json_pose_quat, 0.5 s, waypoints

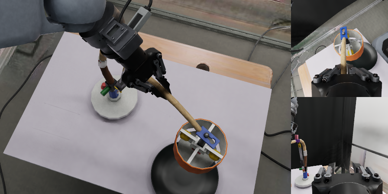R 571 -251 379, 44 89 -12, 90 -44 7, 45. L 421 70 373, -3 -56 -83, -86 44 -27, 15. Camera 156 30 983, 37 12 -92, 32 -95 0
{"right": {"position": [0.571, -0.251, 0.379], "rotation": [0.331, -0.621, -0.415, -0.576], "gripper": 0.045}, "left": {"position": [0.421, 0.070, 0.373], "rotation": [0.154, 0.467, -0.835, 0.247], "gripper": 0.015}}

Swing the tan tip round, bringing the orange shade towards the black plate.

{"right": {"position": [0.571, -0.251, 0.378], "rotation": [0.330, -0.621, -0.416, -0.577]}, "left": {"position": [0.403, 0.080, 0.373], "rotation": [0.165, 0.426, -0.857, 0.238], "gripper": 0.000}}
